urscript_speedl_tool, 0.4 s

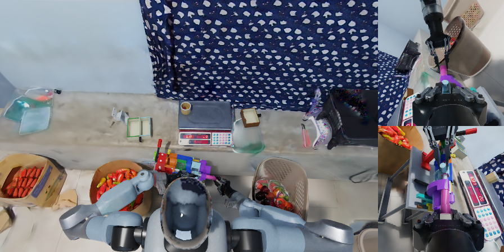R 151 1282 426, -46 53 72, 23 -71 67, 26. L 41 1247 421, 91 37 18, -24 83 -50, 18. Camera 1334, 0 85 52, 100 0 0

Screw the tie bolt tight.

speedl(in_tool([0.002, 0.000, 0.000, 0.62, -0.02, 0.33]), a=5) # right
rq_move(255) # right
speedl(in_tool([0.000, -0.001, 0.000, 0.00, 0.00, 0.00]), a=5) # left
rq_move(211) # left
